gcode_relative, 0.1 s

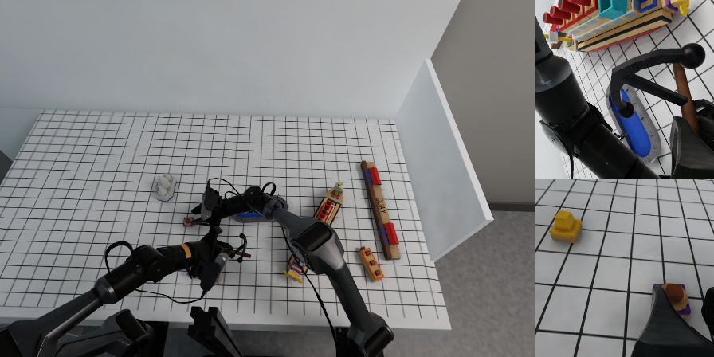R 344 194 57, -8 87 -49, 100 9 -1, 32. L 196 69 178, 38 -62 -68, -58 42 -70, 9. Camera -101 -35 988, 54 0 -84, 3 -100 2

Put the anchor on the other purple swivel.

T1 G91 G1 X1.0 Y-8.6 Z10.0 A0.2 B0.1 C-0.4 S31.4
T2 G91 G1 X0.4 Y-0.2 Z0.4 A-0.1 B0.0 C0.1 S0.0
